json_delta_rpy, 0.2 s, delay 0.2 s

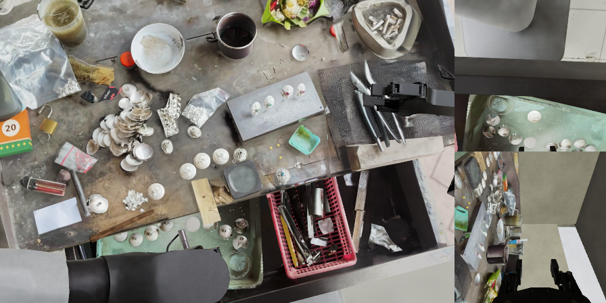R 403 -258 286, 37 93 0, 0 0 100, 41. L 249 83 107, 15 0 -99, -5 100 -1, 37. Camera 179 44 1116, 23 -6 -97, -26 -96 0

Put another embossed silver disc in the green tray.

{"right": {"grip": 0.57}, "left": {"position": {"x": 10.8, "y": -5.0, "z": 25.3}, "rotation": {"roll": -0.8, "pitch": 0.4, "yaw": 4.3}, "grip": 0.51}}
